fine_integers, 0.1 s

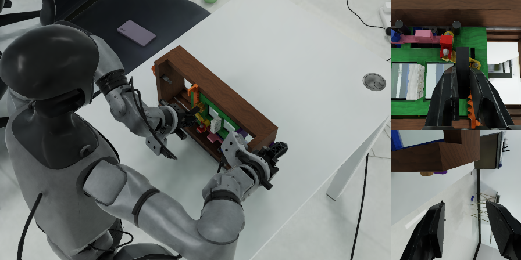R 319 -246 180, 88 4 -48, 48 -11 87, 46. L 299 -15 105, 76 -7 -65, 8 100 -1, 14. Camera -168 -475 1054, 40 38 -84, 69 -72 0
31874,-24609,18041,16588,15191,10260,4594,29904,-1477,10546,860,22715,-532,1384

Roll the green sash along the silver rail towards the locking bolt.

31868,-24611,18028,16574,15188,10249,4668,30004,1504,10463,911,22697,-475,0
